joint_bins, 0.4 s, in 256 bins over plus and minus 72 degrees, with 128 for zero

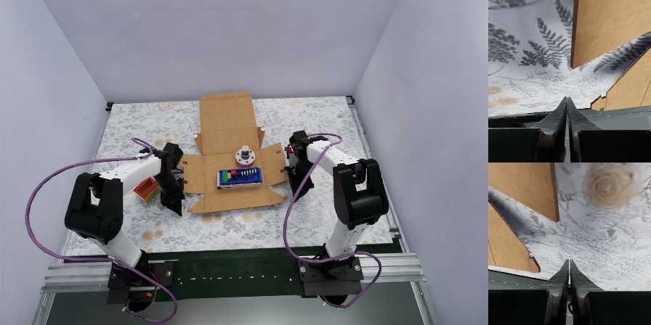R joints 12 102 65 -57 -10 6, 242 -217 37, -9 15 -98, 9 -98 -16, 0. L joints -18 98 60 -59 11 -24, 202 193 36, -16 -15 -98, 13 -98 12, 0. Camera -144 -28 913, 53 -1 -85, -3 -100 -1

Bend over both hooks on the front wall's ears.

130 128 128 129 127 131 0 128 128 128 131 134 127 0
